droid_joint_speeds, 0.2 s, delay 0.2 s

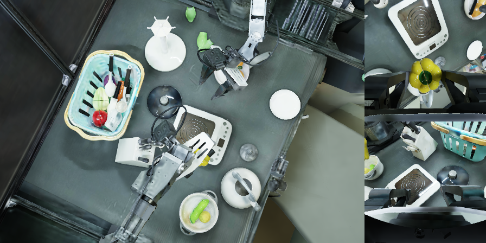R joints 23 -14 47 -70 40 117, -22 -97 156, 35 70 -62, 79 -58 -20, 51. L joints -6 -8 20 -10 57 -68, -83 100 196, -20 -31 -93, -39 -84 37, 45. Camera -101 236 1280, 10 -19 -98, -91 -40 -1

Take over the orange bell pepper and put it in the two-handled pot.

[-0.45, 0.20, -0.06, 0.24, -0.30, -0.55, 0.22, -0.42, -0.05, 0.23, 0.38, 0.18, -0.59, 1.00]
